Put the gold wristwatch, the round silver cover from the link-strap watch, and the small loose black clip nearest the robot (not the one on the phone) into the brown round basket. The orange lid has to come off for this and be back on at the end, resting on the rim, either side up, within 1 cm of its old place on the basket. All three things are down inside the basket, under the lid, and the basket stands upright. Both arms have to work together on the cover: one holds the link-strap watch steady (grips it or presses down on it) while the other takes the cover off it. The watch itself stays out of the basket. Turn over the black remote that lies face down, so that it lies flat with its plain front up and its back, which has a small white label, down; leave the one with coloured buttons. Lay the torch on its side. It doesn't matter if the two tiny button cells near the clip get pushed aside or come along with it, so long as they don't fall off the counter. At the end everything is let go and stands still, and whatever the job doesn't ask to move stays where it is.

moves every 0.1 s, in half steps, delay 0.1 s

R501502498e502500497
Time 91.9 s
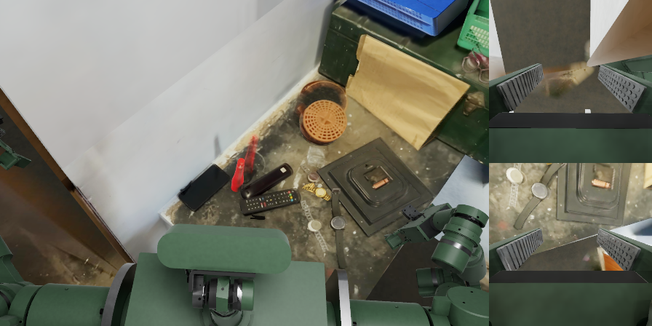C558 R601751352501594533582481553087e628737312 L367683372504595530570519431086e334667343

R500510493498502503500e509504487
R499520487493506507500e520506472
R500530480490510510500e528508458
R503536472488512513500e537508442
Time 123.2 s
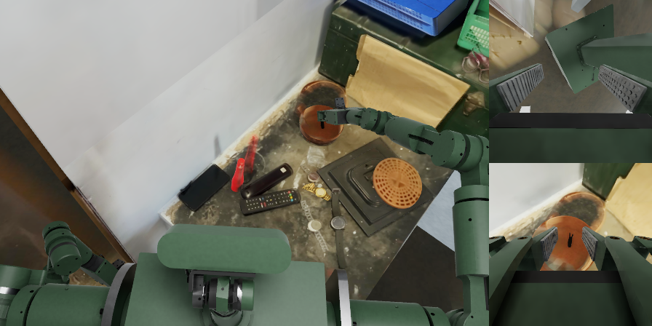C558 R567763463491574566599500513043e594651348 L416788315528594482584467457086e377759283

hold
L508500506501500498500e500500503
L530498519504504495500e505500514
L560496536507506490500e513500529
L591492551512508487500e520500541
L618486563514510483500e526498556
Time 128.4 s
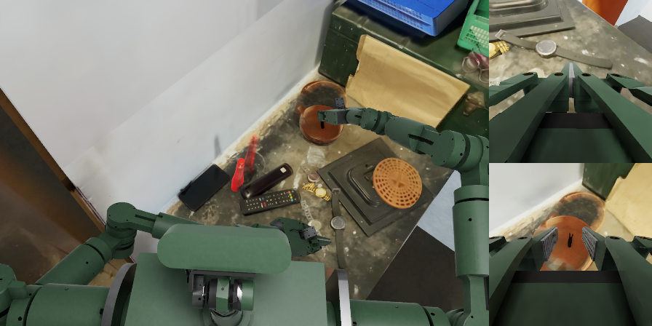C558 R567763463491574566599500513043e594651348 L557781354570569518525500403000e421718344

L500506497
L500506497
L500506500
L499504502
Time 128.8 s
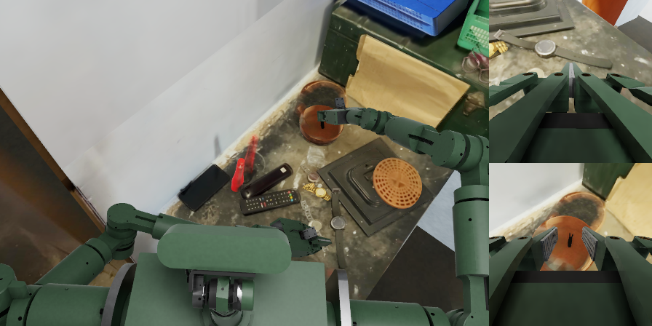C558 R567763463491574566599500513043e594651348 L558781354570569518525500403000e421719344

L497504500
L498504499
L498504499
L497504500
L497504500
L498504499
L498504499
L497504500
L497504500
L498504499
L498504499
L497504500
L497504500
R500500500499502502500e500500500 L498504499
R493496500501504506500e501498498 L498504499
R484490501502508511500e504496498 L497504500
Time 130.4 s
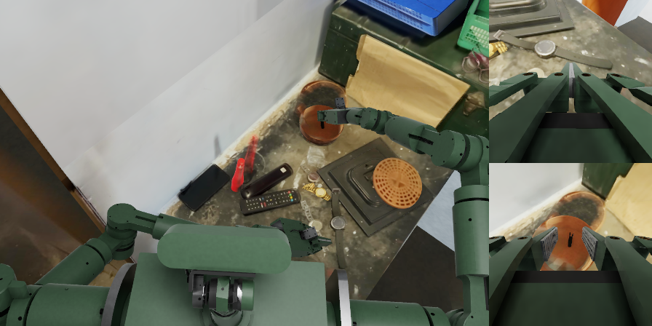C558 R567762463491574567599502512043e594651348 L558781354570569518525500403000e421719344

R481488499503512517500e504494498 L497504500
R478484499502516521500e504492498 L497504500
R478484496500520524500e502490497 L497504500
R481482496501524526500e504490495 L498504499
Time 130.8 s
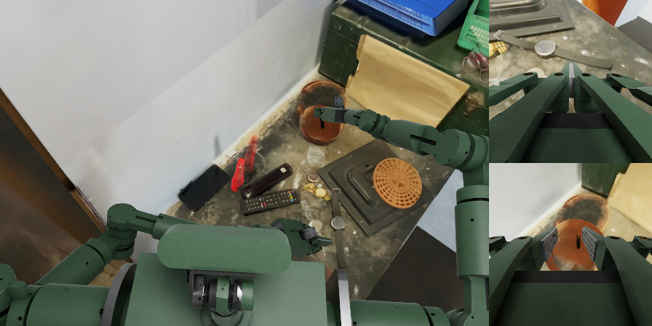C558 R562759463488572569599517500043e595649347 L558781354570569518525500403000e421719344

R486484492500528527500e505488496 L498504499
R492488484497532528500e508488496 L497504500
R496494475493534527500e509488494 L497504500
R501504464489536529500e509486494 L497504500
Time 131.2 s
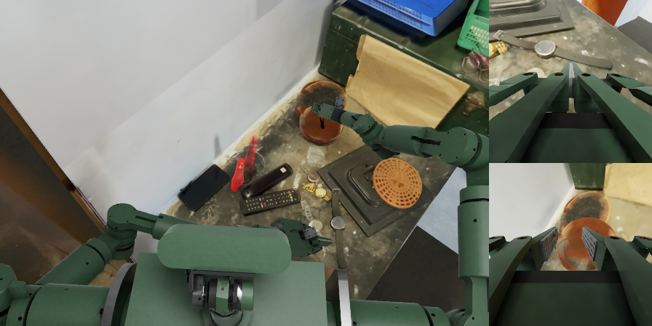C558 R560757460490571570590536476043e596646346 L558781354570569518525500403000e421719344

R507512453486538527500e509486494 L497504500
R510520441484540523500e510486493 L498504499
R508530424479540522500e510486493 L498504499
R505536407474536518500e510486493 L497504500
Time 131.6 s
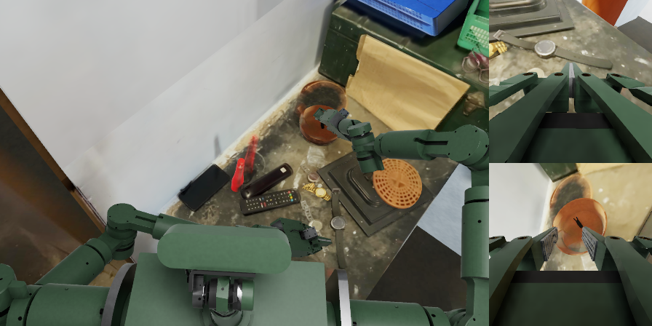C558 R562761447497578563570546446043e598643345 L558781354570569518525500403000e421719344

R504540392471534516500e510486493 L497504500
R499542378468532514500e510486493 L497504500
R493540369465530511500e510488493 L497504500
R486534362464526509500e509488494 L498504499
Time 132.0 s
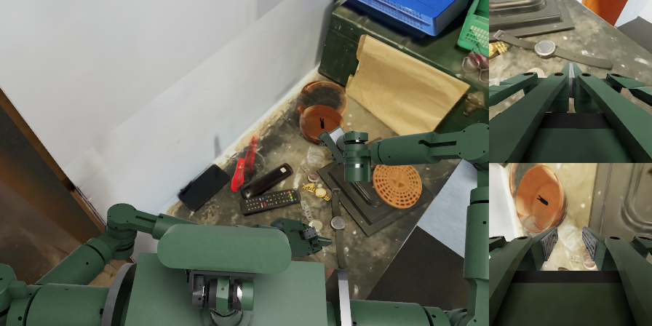C558 R563769424501589545552538423043e600641344 L558781354570569518525500403000e421719344

R484528358465520507500e510488493 L498504499
R482522361465518507500e510488493 L497504500
R481514368468514507500e507490493 L497504500
R482506378472510505500e507490493 L497504500
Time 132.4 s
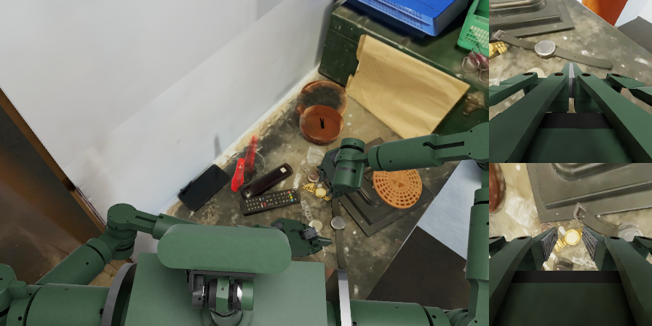C558 R559775390501599517536516408043e602639342 L558781354570569518525500403000e421719344

R486502393474508501500e505494496 L497504500
R486498413479506502500e504496498 L498504499
R488498437486504502500e504496498 L498504499
R495498466492502501500e501498498 L497504500
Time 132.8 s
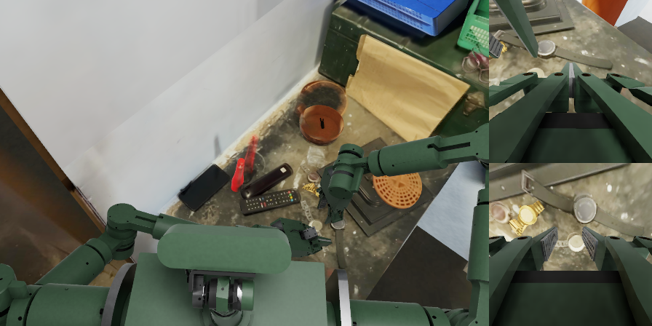C558 R556775371500600502531501405043e603637341 L558781354570569518525500403000e421719344

R498498489e500500500 L496504499
L496504499
L497504500
hold
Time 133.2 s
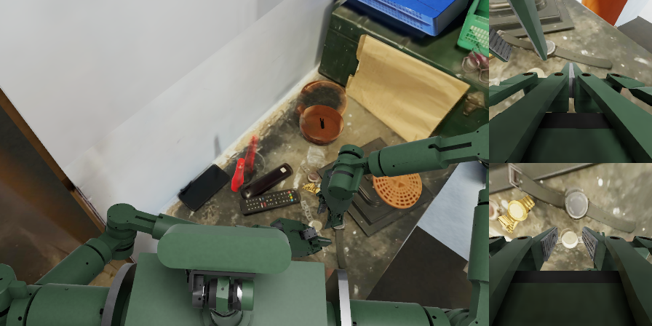C558 R556775370500600500531500405043e603637341 L558781354570569518525500403000e421719344

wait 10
R498508499
R497514498
R498512499
R498510499
R498510499
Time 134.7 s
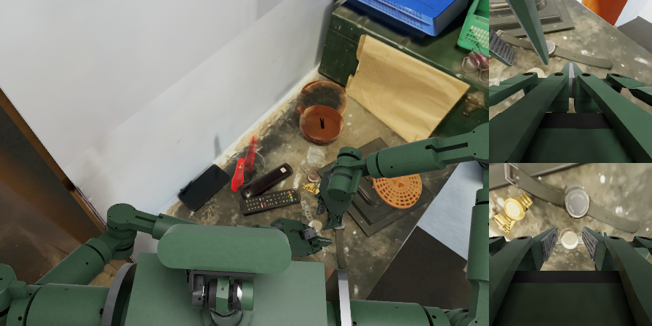C558 R556778369500600500531500405043e602638342 L558781354570569518525500403000e421719344

R498510499
R498508499
R498508499
R500508500
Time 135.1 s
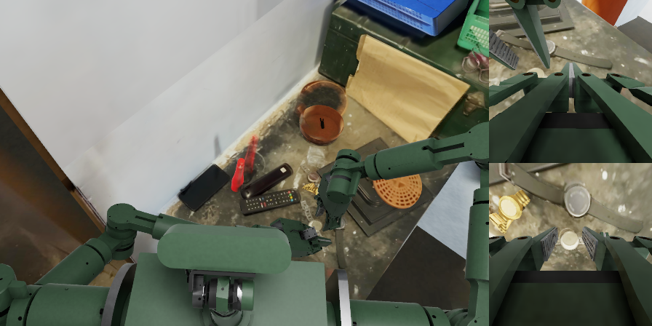C558 R555779369500600500531500405043e602639343 L558781354570569518525500403000e421719344

R500508500
R500506500
R501506498
R500506500
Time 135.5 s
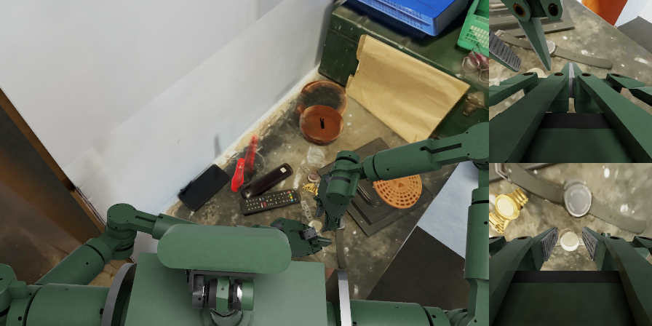C558 R555781369500600500531500405043e601640343 L558781354570569518525500403000e421719344

R500506500
R500504500
R500504500
R500506500
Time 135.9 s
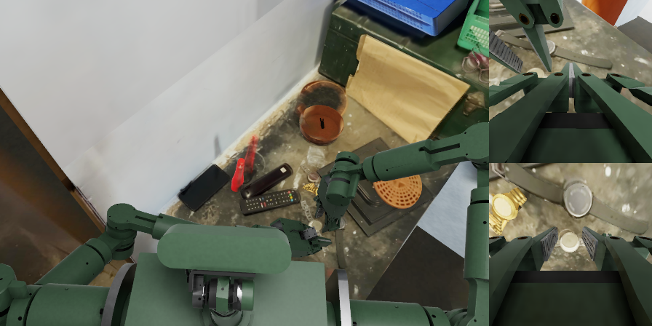C558 R555782369500600500531500405043e601640343 L558781354570569518525500403000e421719344

R501506498
hold
R500504500
R500504500
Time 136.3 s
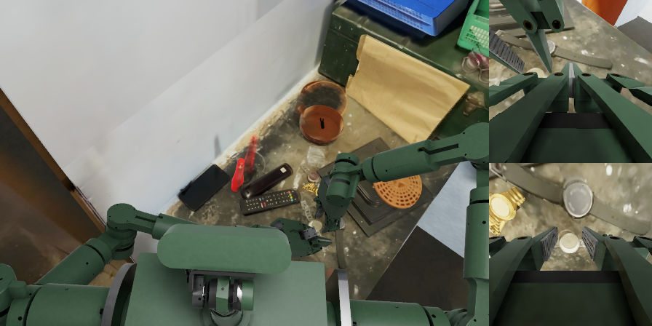C558 R555783369500600500531500405043e601641344 L558781354570569518525500403000e421719344

R500504500
R500506500
hold
R500500500500500500495
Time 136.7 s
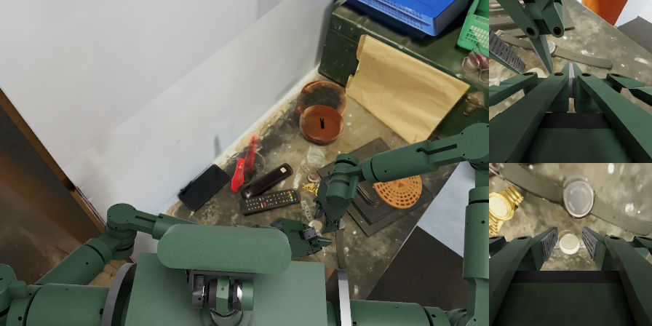C558 R555784369500600500531500405043e600641344 L558781354570569518525500403000e421719344

R500500500500500500495
R500500500500500500493
R500500500500500500493
R500500500500500500495
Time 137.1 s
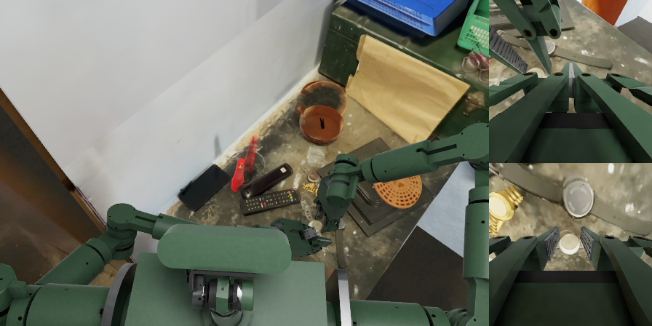C558 R555784369500600500531500405034e600642344 L558781354570569518525500403000e421719344

R500500500500500500493
R500500500500500500493
R500500500500500500495
R498500499500500500493
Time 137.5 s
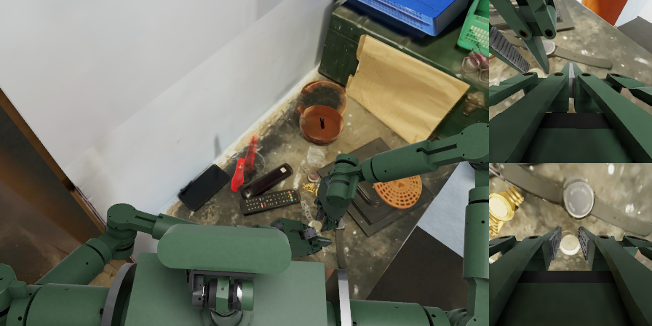C558 R556784369500600500531500405028e600641344 L558781354570569518525500403000e421719344

R500500500500500500493
R500500500500500500495
R500500500500500500495
R500500500500500500506
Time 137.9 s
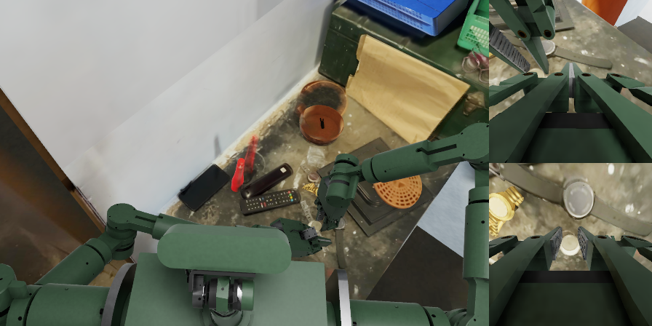C558 R556784369500600500531500405027e600641344 L558781354570569518525500403000e421719344

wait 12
R500496500
R500490500
R500480500
R500474500
R500484500
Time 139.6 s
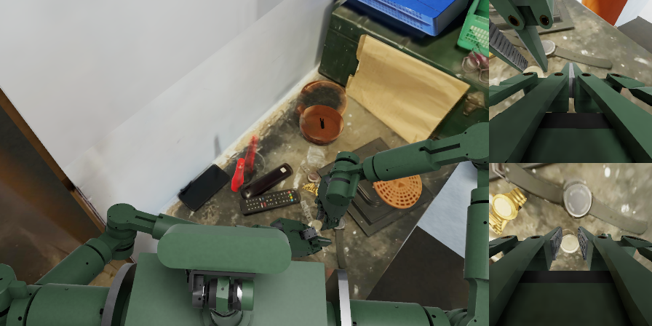C558 R555780369500600500531500405027e601640343 L558781354570569518525500403000e421719344

R500484500
R502476501
R500484503
R499484502
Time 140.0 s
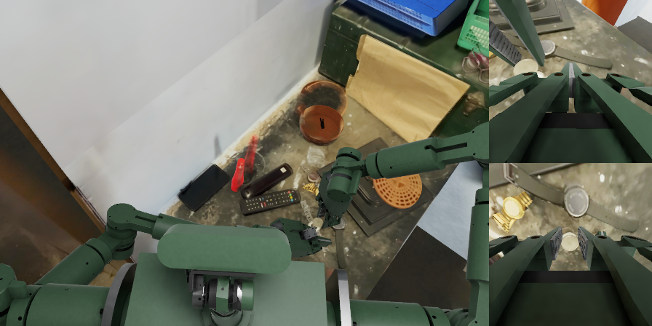C558 R555776369500600500531500405027e603637341 L558781354570569518525500403000e421719344

R500476500
R500484500
R502482501
R502474501
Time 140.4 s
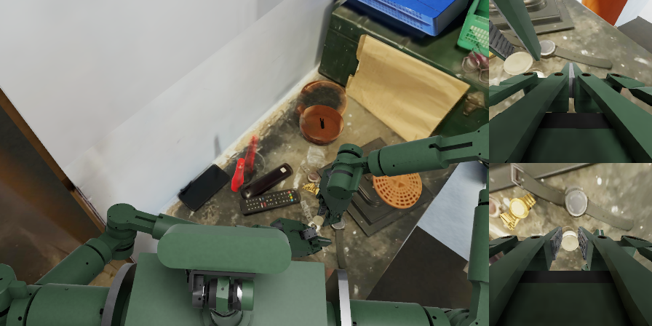C558 R555773369500600500531500405027e603636340 L558781354570569518525500403000e421719344

R499484502
R500484500
R500476500
R499484502
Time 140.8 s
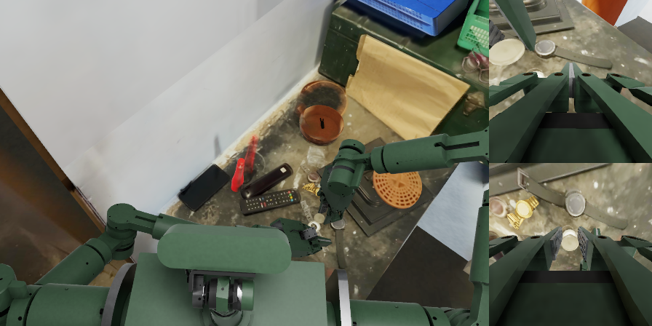C558 R555768369500600500531500405027e605633339 L558781354570569518525500403000e421719344

R502484501
R502476501
R499484502
R500484500
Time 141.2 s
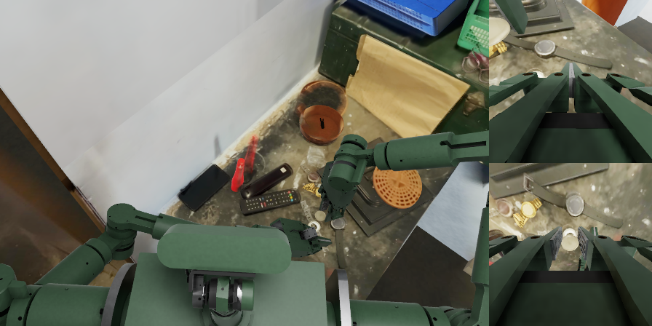C558 R555764369500600500531500405028e606632337 L558781354570569518525500403000e421719344

R502474501
R500482503
R499496502
hold
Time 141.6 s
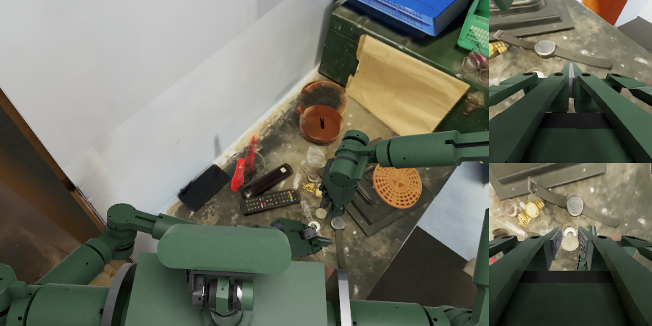C558 R555761369500600500531500405028e607631336 L558781354570569518525500403000e421719344

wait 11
R501502513503498500500e498502503
R498506548508490499500e493512510
R494512594517478497500e488526521
R493516633525468496500e482538529
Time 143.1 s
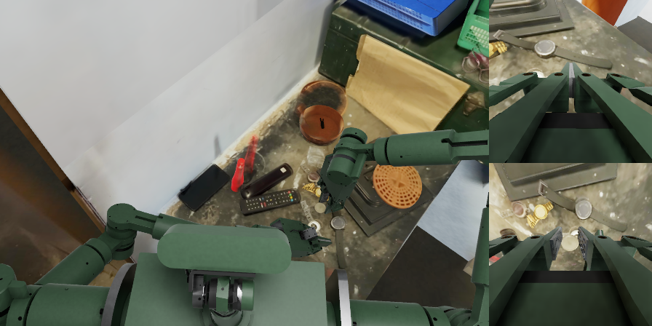C558 R555762381501600507539506408028e605634339 L558781354570569518525500403000e421719344

R493516660530460492500e478546534
R496514677534454487500e473556537
R498512684536450481500e470564538
R505508681535450476500e469570537
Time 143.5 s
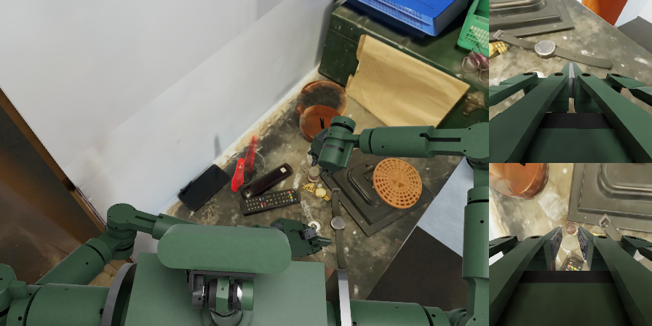C558 R554765414503595530565521427028e600643345 L558781354570569518525500403000e421719344

R509506669533452472500e468572531
R511502653531454468500e469572527
R514500631527458465500e470568521
R514502607522464466500e474562516
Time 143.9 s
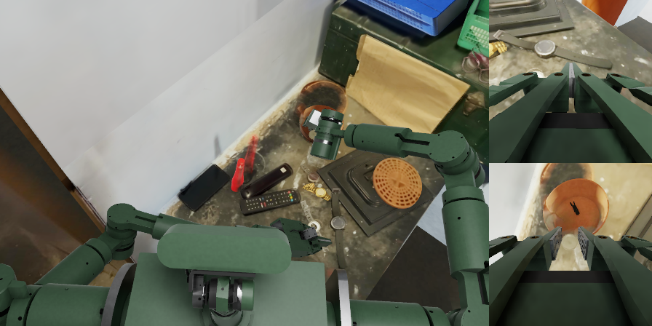C558 R557764453508582557593515465028e593659351 L558781354570569518525500403000e421719344

R513502581517470470500e477552511
R509502556512478477500e485538507
R508502530508488486500e490522503
R503502510501496496506e497508500
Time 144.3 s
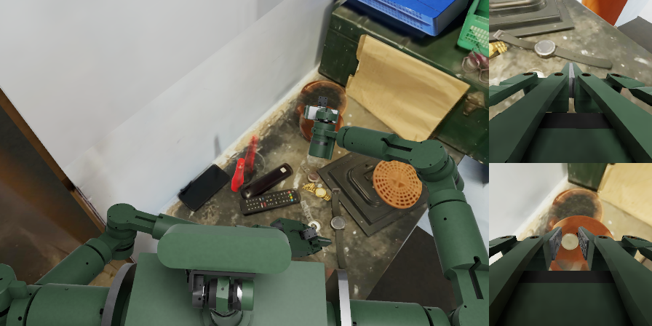C558 R559765466512574566598500482029e590668353 L558781354570569518525500403000e421719344

hold
hold
hold
hold
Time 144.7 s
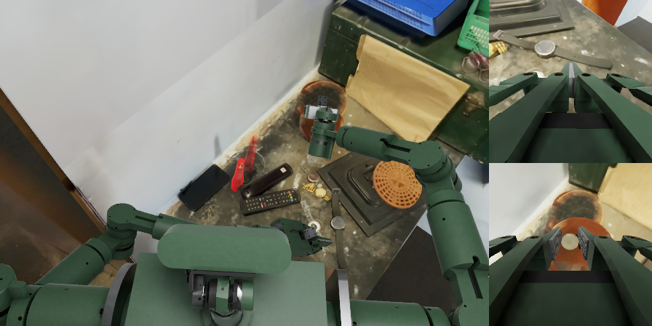C558 R559765466512575566598500482029e589669353 L558781354570569518525500403000e421719344

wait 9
R500512500
R500524500
R498528499
R500528500
R500528500
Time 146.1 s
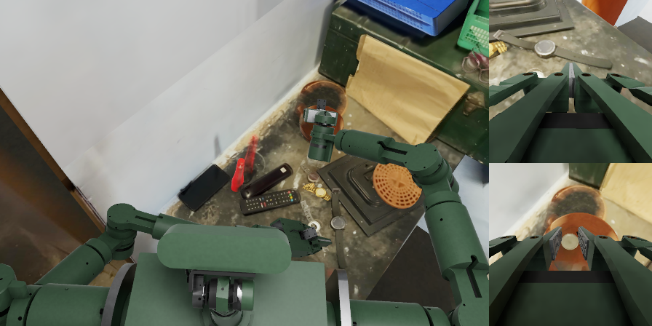C558 R559770466512575566598500482029e588672354 L558781354570569518525500403000e421719344

R500528500
R500528500
R501528498
R501520498
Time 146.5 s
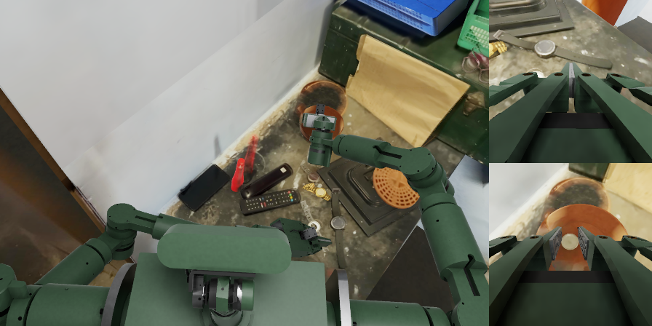C558 R559776466512575566598500482029e587676354 L558781354570569518525500403000e421719344

R500514500
R500506500502500501514
R498502499502500501511
R500500500500500500508
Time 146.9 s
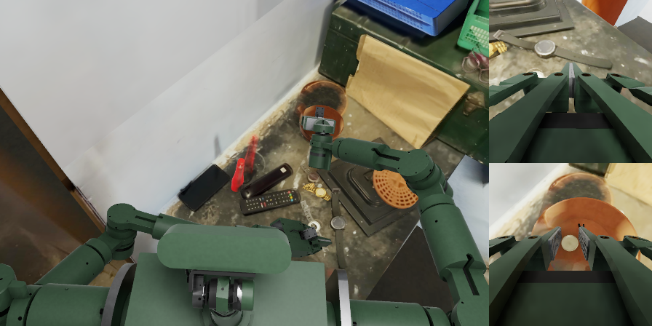C558 R559778466512574566598500482038e587677354 L558781354570569518525500403000e421719344

hold
hold
hold
R500488500 L498498499
R500476500 L498492499
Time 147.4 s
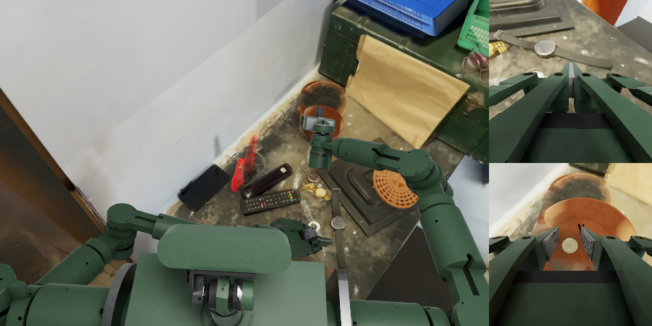C558 R559777466512574566598500482039e588676354 L558781354570569518525500403000e421718344

R502472501 L499482502500500500514
R500472500 L499476502500500500512
R500470500 L500474500500500500524
R500470500 L501474498500500500516
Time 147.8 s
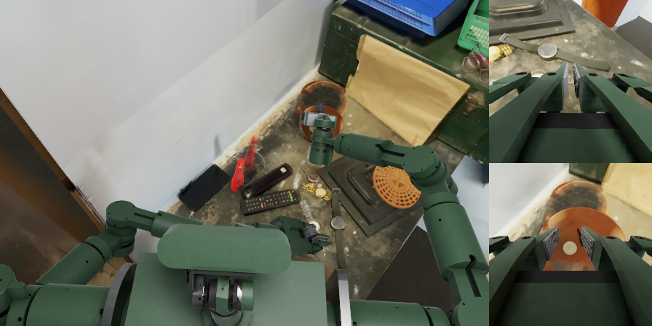C558 R559771466512574566598500482039e589672354 L557777354570569518525500403013e421716346

R500472500500500500506 L500474500500500500524
R500474503500500500506 L500474500500500500517
R500476503500500500510 L500474500500502500524
R500476500500500500507 L500474500500502500516
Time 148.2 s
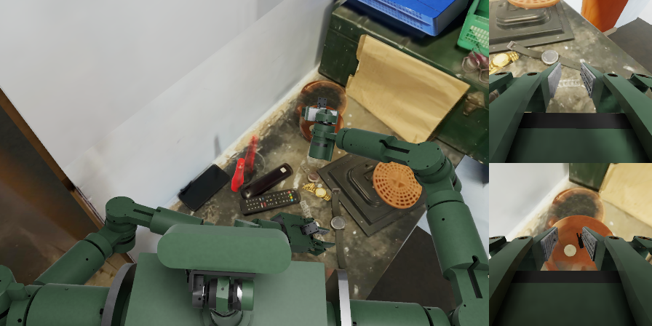C558 R559765466512574566598500482044e590669353 L557772354570569518525500403039e421714347

R500474500500500500510 L502474501500500500523
R500474500500500500507 L502474501500500500516
R500486500500500500505 L500486500502500501511
R500496500
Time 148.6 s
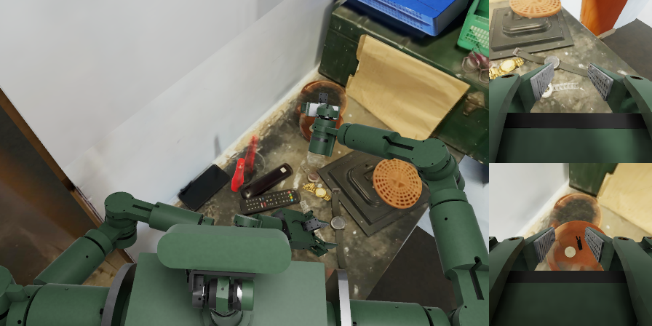C558 R559761466512575566598500482053e590666353 L557767354569570518525500403060e422711348

hold
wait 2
L502496494498502496500e496508499
L508486479494506491500e487524493
L514474463490508483500e481544486
